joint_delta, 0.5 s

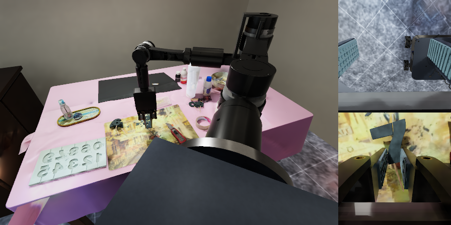R joints -1 0 -101 90 89 69, 411 -525 68, 0 1 -100, -84 -54 0, 17. L joints -21 6 -112 80 -108 151, 367 432 181, 0 1 -100, -1 -100 -1, 84. Torso joints 135. Base. Head -65 40. Camera 72 -51 642, 32 -68 -65, -91 -42 -1

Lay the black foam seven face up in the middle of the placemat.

R502520488494506528497 B500500500
